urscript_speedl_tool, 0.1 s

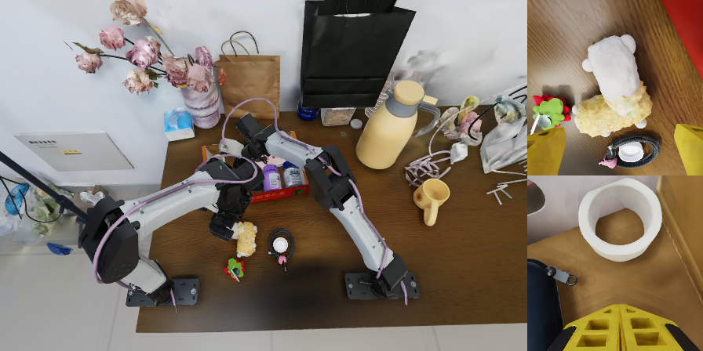R -117 903 552, -55 83 8, 16 1 99, 0. L -105 804 304, -1 100 -2, 41 2 91, 79. Camera 919, -2 87 49, 100 2 0

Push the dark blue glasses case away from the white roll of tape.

speedl(in_tool([-0.003, -0.065, -0.011, 0.12, -0.10, -0.28]), a=5) # right
rq_move(255) # right
speedl(in_tool([-0.004, 0.005, 0.128, 0.01, 0.00, -0.03]), a=5) # left
rq_move(39) # left
